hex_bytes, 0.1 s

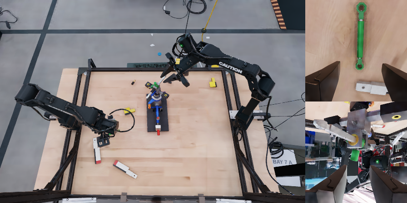R 40 758 451, -80 48 -37, 41 -2 -91, 27. L -273 958 247, -1 100 0, 30 0 -95, 48. Camera 1023, -2 92 40, 100 2 0

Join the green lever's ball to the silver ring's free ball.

800800800800800800A57808806845800800800A50
